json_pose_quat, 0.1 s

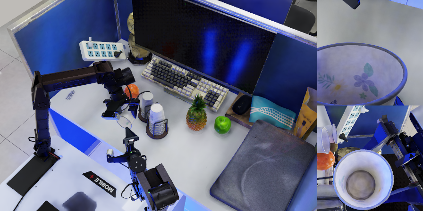R 199 -27 172, 64 77 6, 0 -8 100, 87. L 277 27 180, -4 -39 -92, -20 90 -38, 66. Camera -294 -497 1241, 51 33 -79, 55 -84 0
{"right": {"position": [0.199, -0.027, 0.172], "rotation": [0.229, 0.250, 0.637, 0.692], "gripper": 0.087}, "left": {"position": [0.277, 0.027, 0.180], "rotation": [0.039, 0.094, -0.975, 0.199], "gripper": 0.066}}

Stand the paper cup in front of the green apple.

{"left": {"position": [0.276, 0.026, 0.180], "rotation": [0.015, -0.029, -0.979, 0.201], "gripper": 0.063}}
